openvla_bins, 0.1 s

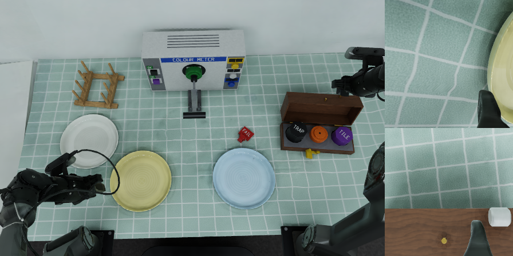R 441 -109 806, 5 4 100, 100 8 -5, 37. L -265 171 783, 37 22 90, 85 -46 -24, 26. Camera 858, -2 -38 -92

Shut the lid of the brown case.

128 128 128 128 128 128 93 129 129 130 128 129 128 67
